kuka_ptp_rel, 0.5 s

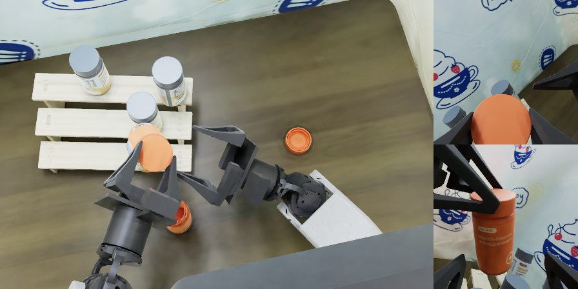R joints 14 -18 28 101 4 42 22, 396 65 252, 40 82 40, 73 -55 40, 75. L joints -35 27 -12 -135 -14 9 6, 382 117 310, 88 -45 -12, -45 -76 -46, 51. Camera 160 68 1065, 28 -6 -96, -19 -98 0

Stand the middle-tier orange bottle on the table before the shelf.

R: PTP_REL {A1 -0.15, A2 -0.13, A3 -0.08, A4 0.17, A5 -0.22, A6 -0.27, A7 0.37}
R: GRIP(76.1)
L: PTP_REL {A1 0.17, A2 0.02, A3 -0.18, A4 0.10, A5 -0.57, A6 0.07, A7 -0.51}
L: GRIP(36.2)
